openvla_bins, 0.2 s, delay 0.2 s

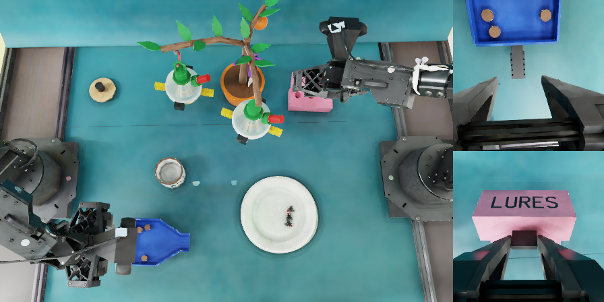R 218 -153 764, -1 -12 99, 100 4 2, 28. L -244 192 679, 16 27 95, -2 96 -27, 47. Camera 796, 0 -26 -97

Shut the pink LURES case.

128 138 133 162 128 127 0 128 128 128 128 128 128 179
